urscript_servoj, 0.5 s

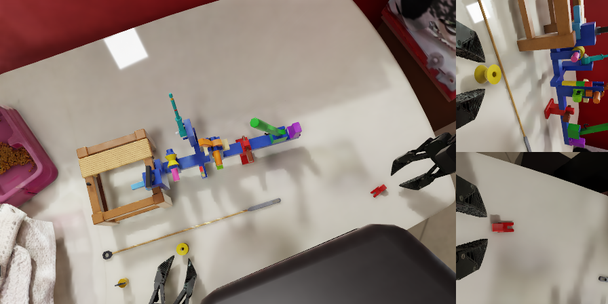R joints 0 -73 45 -62 3 -49 44, 159 -448 55, -14 48 -87, 96 27 -1, 31. L joints -8 45 -109 -64 24 -61 53, 152 165 23, 80 -47 -38, -50 -87 0, 38. Camera 168 29 942, 23 -8 -97, -33 -94 0
servoj([0.0041, -1.2822, 0.7933, -1.0885, 0.0485, -0.8516, 0.7711]) # right
rq_move(171) # right
servoj([-0.1329, 0.7807, -1.8967, -1.1213, 0.4143, -1.0654, 0.9185]) # left
rq_move(152) # left

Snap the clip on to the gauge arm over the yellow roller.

rq_move(170) # right
servoj([-0.1582, 0.7184, -1.8897, -1.0513, 0.4955, -1.0645, 0.8460]) # left
rq_move(150) # left
